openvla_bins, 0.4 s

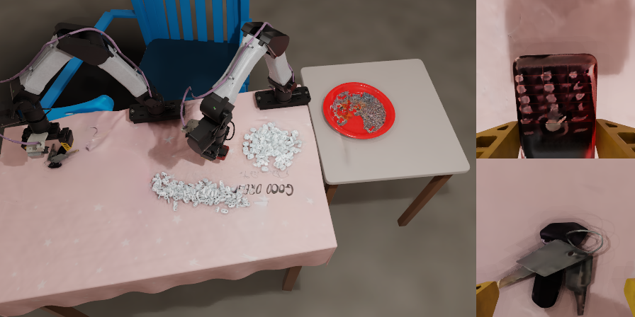R -620 -32 1336, 4 72 70, -99 10 -4, 93. L -86 -36 1314, -16 38 91, 36 -84 41, 51. Camera 1239, -1 -52 -85

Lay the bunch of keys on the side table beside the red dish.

128 137 138 128 130 132 255 128 128 128 128 128 128 125
